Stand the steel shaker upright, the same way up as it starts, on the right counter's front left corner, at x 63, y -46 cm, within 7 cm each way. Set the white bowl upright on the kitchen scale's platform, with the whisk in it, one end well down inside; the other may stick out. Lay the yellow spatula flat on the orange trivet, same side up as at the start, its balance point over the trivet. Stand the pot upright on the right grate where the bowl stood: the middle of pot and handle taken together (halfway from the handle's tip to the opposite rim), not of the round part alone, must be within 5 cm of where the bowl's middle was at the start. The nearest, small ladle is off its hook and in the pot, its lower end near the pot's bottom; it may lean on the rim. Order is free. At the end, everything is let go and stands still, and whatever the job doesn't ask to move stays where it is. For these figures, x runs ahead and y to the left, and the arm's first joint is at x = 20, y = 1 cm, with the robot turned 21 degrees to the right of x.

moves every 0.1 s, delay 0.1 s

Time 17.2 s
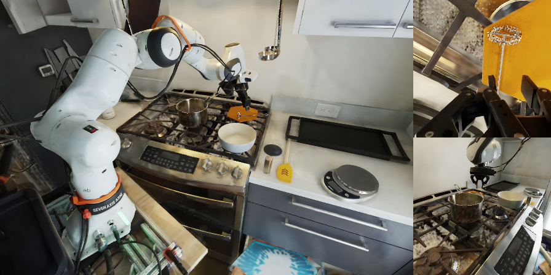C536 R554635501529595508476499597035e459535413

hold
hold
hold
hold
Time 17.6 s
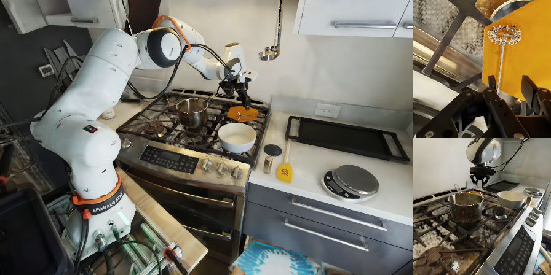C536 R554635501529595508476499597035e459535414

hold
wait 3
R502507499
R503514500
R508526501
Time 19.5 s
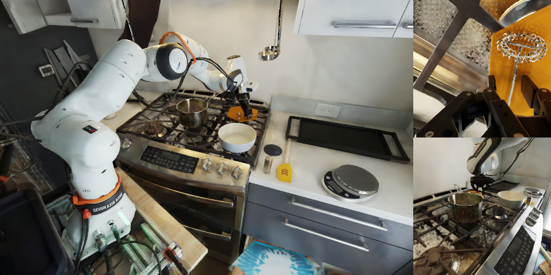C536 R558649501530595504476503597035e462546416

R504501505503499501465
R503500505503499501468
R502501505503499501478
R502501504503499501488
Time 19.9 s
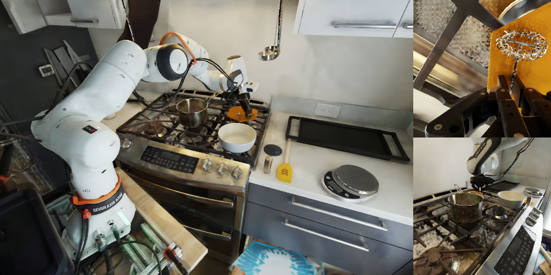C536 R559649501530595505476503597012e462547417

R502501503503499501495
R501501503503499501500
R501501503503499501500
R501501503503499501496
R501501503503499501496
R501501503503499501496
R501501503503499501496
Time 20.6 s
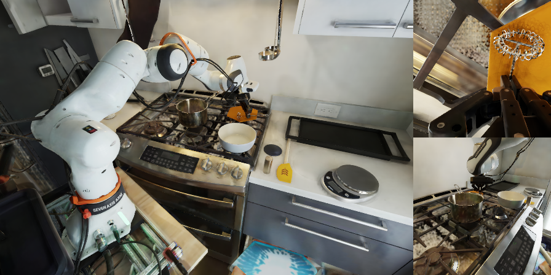C536 R559649501530595505476503597005e462547417

R501501503
R500501502
R499496501
R498491500
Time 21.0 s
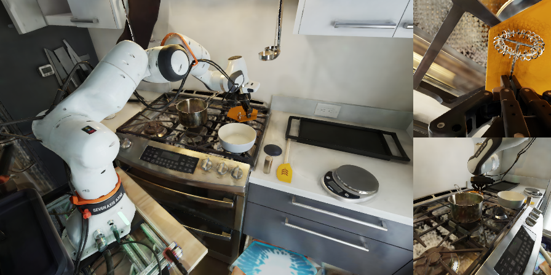C536 R560649502530595507476500597005e463547416

R497481500
R496471500
R495469499
R494471497
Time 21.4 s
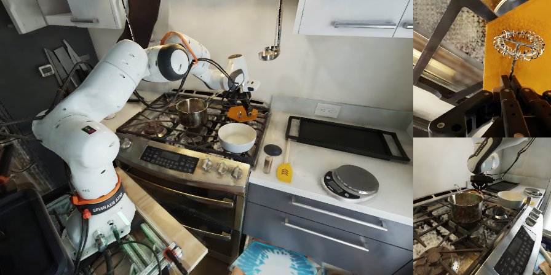C536 R560647503531595508475500597005e463546416

R492481494
R491489492498500502496
R491494491497500502496
R491496490497500502496
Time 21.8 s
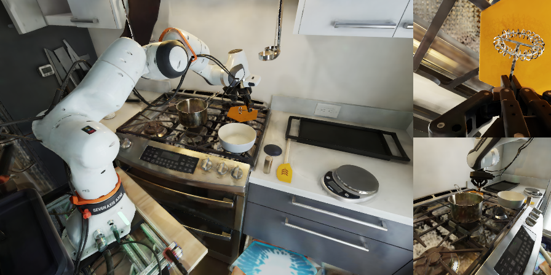C536 R561641504531594510475498597005e463544415

R491496491497500502496
R491495491497500502496
R491495491497500502496
R491495491497500502496
R491495491497500502496
R491495491497500502496
R492495492
R493495494
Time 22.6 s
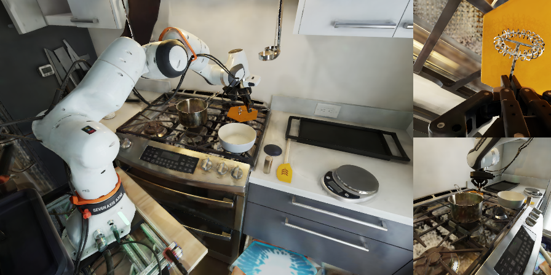C536 R560641503531595509475499597005e463543415

R495497496
R497499497
hold
hold
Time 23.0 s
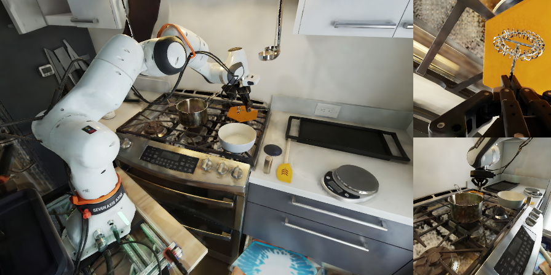C536 R558640502529595508475500597005e462541414

hold
R502500500
R502500501
R502500501
R502500501
R503500500
R503500500
R503500500
R503500500
R502492499
R501484497
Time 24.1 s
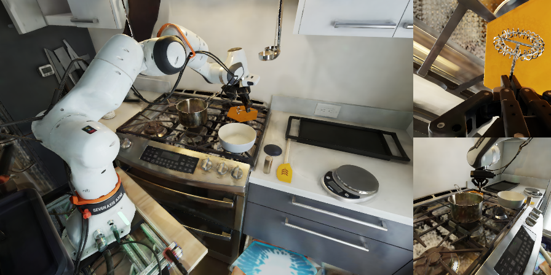C536 R558640502529595507475500597005e461540414

R497474487503493495496
R492466475506486490496
R483463454508481487496
R473463435509479486496
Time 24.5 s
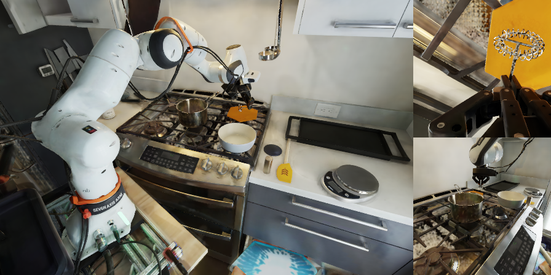C536 R560633500535593514467498594005e459533411

R462469418508479487496
R451485401506480490496
R443511390504480492496
R441528389502480492496
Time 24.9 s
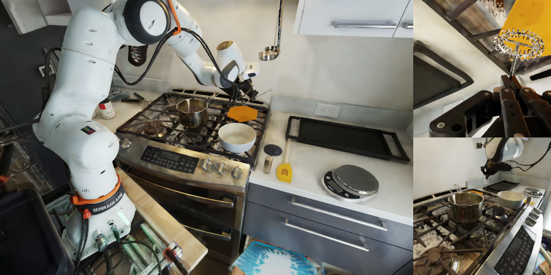C536 R559616487547581534447495585005e455513398

R451528414501485494496
R464520430504484491496
R475512443508482487496
R485516456508486490496
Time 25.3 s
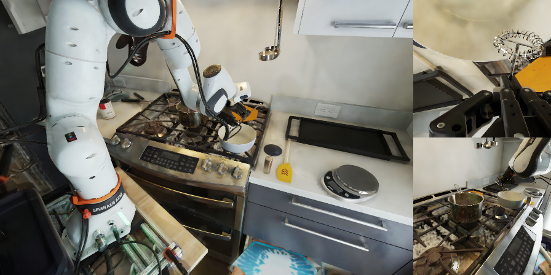C536 R544626460546578543432499574005e458505382

R493524464506493494496
R500526484504498497496
R505524501504499498496
R508518508504500498496
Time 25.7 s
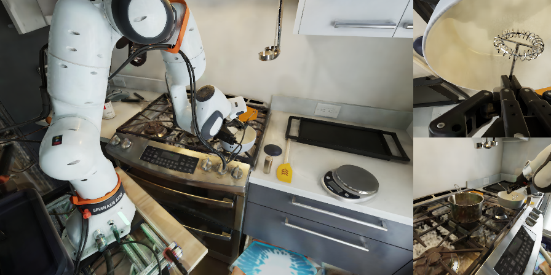C536 R539633447546574550426501567005e464506375

R512514508503501498496
R515510507503502498496
R517508507503502497496
R519505507503502497496
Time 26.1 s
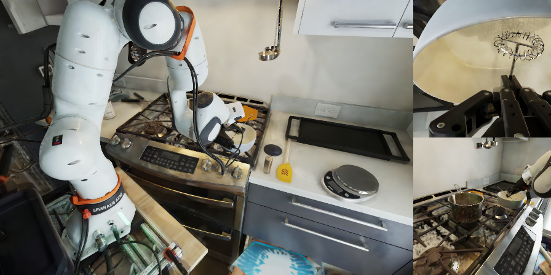C536 R537638448544574551425500566005e467509376

R519503506503503497496
R519502505503503497496
R519501505502503497496
R519500505502503498496
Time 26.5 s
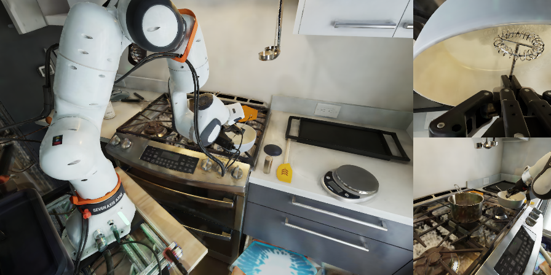C536 R537639448544573552424499565005e468510377

R519500505502503498496
R519500504502503498496
R519500504502503498496
R519501504502503498496
R519501504502503498496
R519501504502503498496
R518501504502503498496
R518501504502503498496
R516501504502503498496
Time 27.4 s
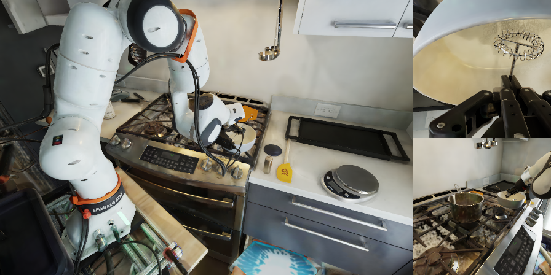C536 R538639449545573552424500565005e469510377

R514501503502502498496
R512501503502502498496
R512500502502502498496
R512500502502502498496
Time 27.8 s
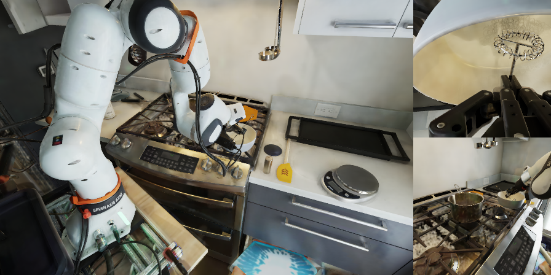C536 R539639449545573552425500566005e469511377

R512500502
R512500502
R512500502
R512500502
R510500502
R507501502
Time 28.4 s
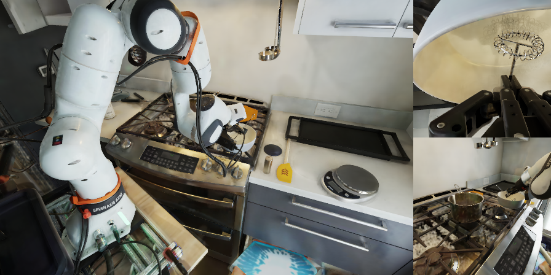C536 R540639449546572552425500567005e470511378

R503501502
hold
R500499501500500500525
R500499501500500500525
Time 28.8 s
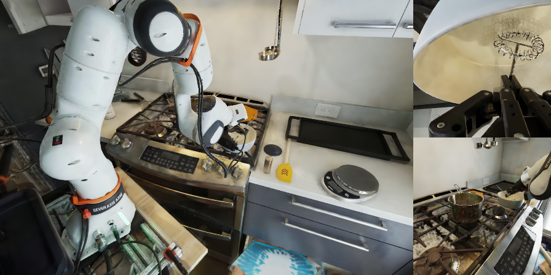C536 R542639449547571552426500567006e471512378

R500499501500500500522
R500499500500500500513
hold
hold
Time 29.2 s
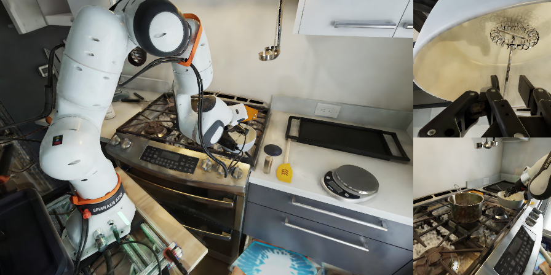C536 R542639449547571552426500567029e471512378

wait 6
R495493496
R491487491
R480476485496502504510
R468466479492504509510
R459462478484508517507
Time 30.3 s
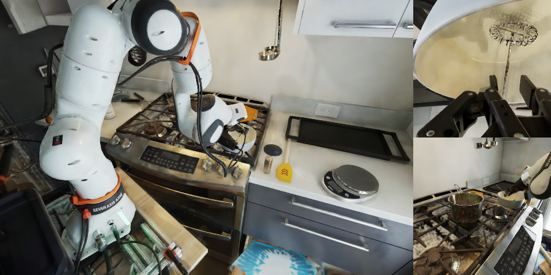C536 R541637449547572552426500567036e468510377

R455461480480510522500
R462466481482509519500
R464470479479510520500
R465479475476512523500
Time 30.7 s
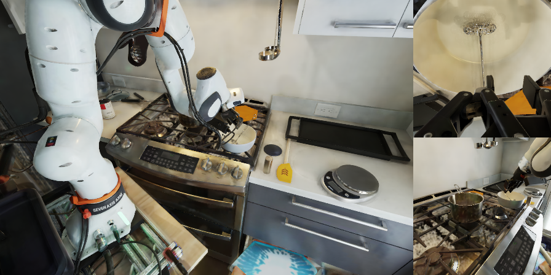C536 R532629449536585539430497571039e455499371

R460483483480503515500
R457481494487493505500
R461488497492485497500
R466497493494481493500
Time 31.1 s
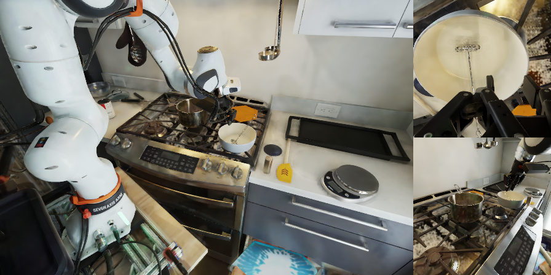C536 R521622448523595523431500572039e442493368

R475503488495480491500
R483506489497479491500
R487507491498480491500
R490506493499481491500
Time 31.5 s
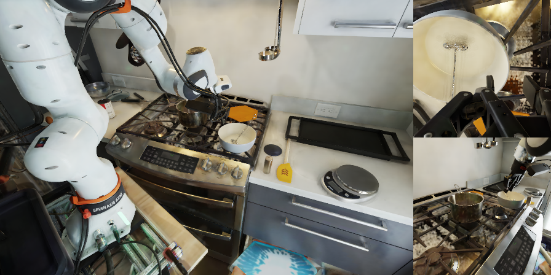C536 R514623448525593525418507556039e437492368

R492509496499487493500
R494512498499492496500
R495511498499496498500
R497509498
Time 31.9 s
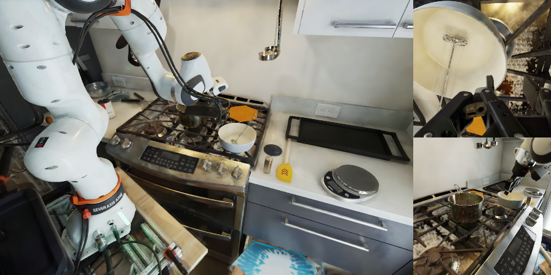C536 R513624448528592528411513544039e438492368

R497506497
R497504498
R497503498
R498502497
